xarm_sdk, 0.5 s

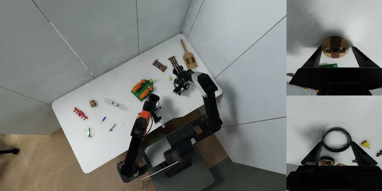R 346 -289 17, 1 0 -100, 89 46 1, 81. L 280 17 14, -2 1 -100, -11 99 2, 87. Camera 119 148 1462, 20 -10 -98, -46 -89 0
right.set_servo_cartesian([346.0, -288.5, 16.7, 179.7, 0.3, 117.5])
right.set_gripper_position(725)
left.set_servo_cartesian([280.2, 17.1, 14.3, 179.1, -0.9, -173.5])
left.set_gripper_position(779)

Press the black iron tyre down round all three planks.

right.set_servo_cartesian([346.0, -288.5, 16.7, 179.7, 0.2, 117.6])
right.set_gripper_position(363)
left.set_servo_cartesian([282.8, 41.4, 60.8, 183.1, 1.5, -163.5])
left.set_gripper_position(786)
